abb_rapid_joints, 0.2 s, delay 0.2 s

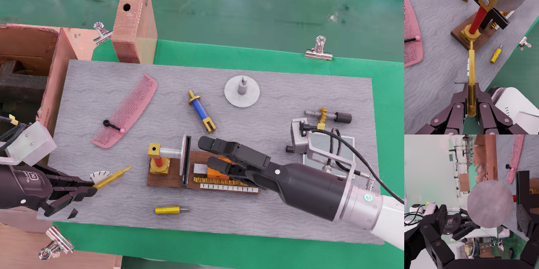R joints -99 40 80 67 13 -53 44, 441 17 317, 32 93 -18, -6 -17 -98, 90. L joints 37 -28 -31 -78 24 56 -24, 369 223 265, 17 -59 -79, -72 -62 31, 10. Camera 232 3 990, 34 3 -94, 8 -100 0
T_ROB_R: MoveAbsJ [-99.1,39.5,80.1,66.9,13.2,-53.4,44.0], vmax, fine, tool0;
T_ROB_R: g_MoveTo 89.6;
T_ROB_L: MoveAbsJ [36.8,-28.4,-30.7,-78.0,23.7,55.9,-24.0], vmax, fine, tool0;
T_ROB_L: g_MoveTo 9.8;

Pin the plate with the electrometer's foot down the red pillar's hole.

T_ROB_R: g_MoveTo 89.8;
T_ROB_L: MoveAbsJ [33.0,-36.2,-26.7,-74.0,17.9,60.2,-42.6], vmax, fine, tool0;
T_ROB_L: g_MoveTo 0.0;
